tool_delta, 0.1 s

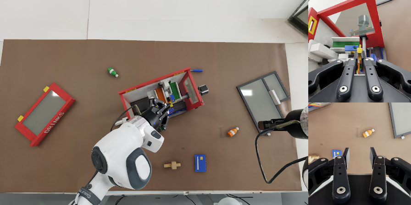R 381 550 8, -1 100 0, 100 1 6, 39. L 68 669 82, 58 65 48, 32 36 -88, 9. Camera 890, 2 99 14, 100 -2 0

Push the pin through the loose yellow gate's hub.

R500500500500500500499 L503495503499500501491
